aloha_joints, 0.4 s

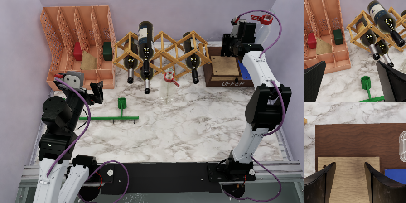R joints -4 110 98 -26 -1 -1, 533 -327 184, 79 -1 -62, -2 -100 0, 46. L joints -10 31 48 -17 3 0, 250 257 340, 98 -19 0, -19 -98 -1, 82. Camera -170 42 941, 49 -1 -87, -1 -100 0
[-0.179, 0.542, 0.839, -0.293, 0.044, -0.004, 0.95, -0.069, 1.918, 1.708, -0.451, -0.022, -0.018, 0.53]

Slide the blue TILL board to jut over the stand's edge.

[-0.179, 0.542, 0.839, -0.293, 0.044, -0.004, 0.95, -0.061, 2.049, 1.773, -0.432, -0.017, -0.010, 0.53]
